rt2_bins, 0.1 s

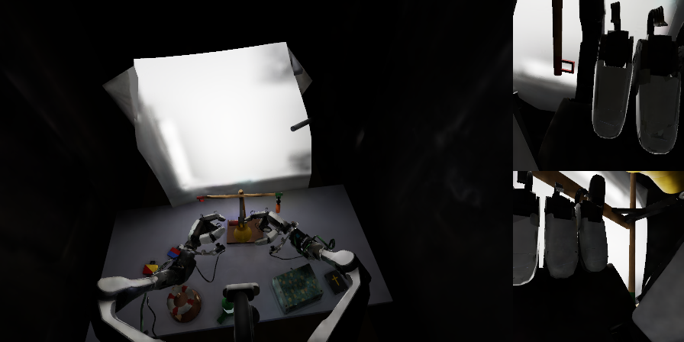R 480 -40 159, -26 83 50, -96 -29 -2, 87, tips 39 124 69, 40 8 78, 27 72 3, 40 72 -13, 54 69 -27. L 474 77 241, 15 -80 58, 96 -3 -29, 39, tips 29 -96 68, 27 -31 71, 28 -67 7, 43 -64 -4, 59 -60 -15. Camera -71 -33 1175, 65 -4 -76, -9 -100 -3

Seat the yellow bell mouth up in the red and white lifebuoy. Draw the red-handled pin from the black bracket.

0 128 128 128 128 128 128 2 128 128 128 128 128 128 128 128 128 128 128 128 128 128 128 128 128 129 130 122 127 133 128 128 128 128 128 128 128 128 128 128 128 128 128 128 128
